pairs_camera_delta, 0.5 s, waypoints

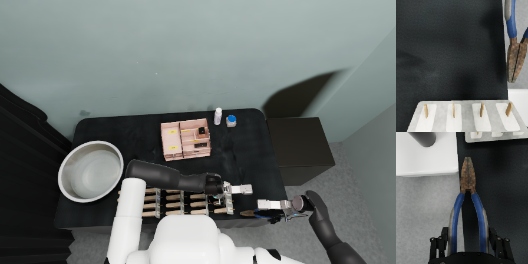R 348 395 1050, -28 45 85, 3 -88 48, 65. L 132 348 1130, 26 44 86, 4 88 -47, 62. Camera 1227, 0 -47 -88

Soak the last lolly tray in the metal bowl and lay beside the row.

R: position x=+0 y=+0 z=+0 rotation rx=+0.0 ry=+0.0 rz=-0.1 grip=-11 | L: position x=-1 y=+4 z=+5 rotation rx=-0.1 ry=-0.1 rz=+0.2 grip=-41
